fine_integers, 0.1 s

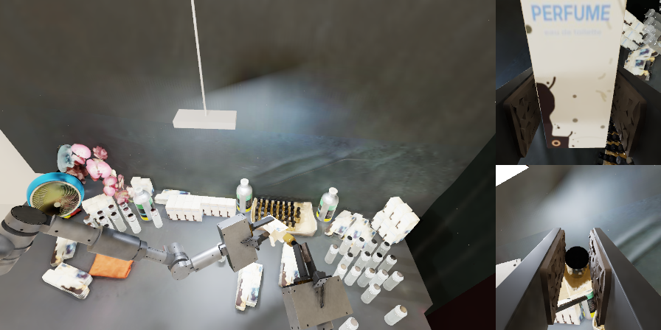R 400 -145 339, 93 21 31, 30 -92 -25, 15. L 523 -80 264, 50 -87 1, -43 -26 -87, 36. Base. Camera 83 0 912, 75 0 -66, 1 -100 1
40014,-14459,33948,-16419,314,-21966,1474,52261,-7983,26353,11089,-19168,22271,3641,0,0,0

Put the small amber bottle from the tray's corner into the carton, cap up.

40571,-14213,33632,-16433,289,-21921,1041,52285,-7969,26332,11107,-19156,22256,3290,0,-1,1
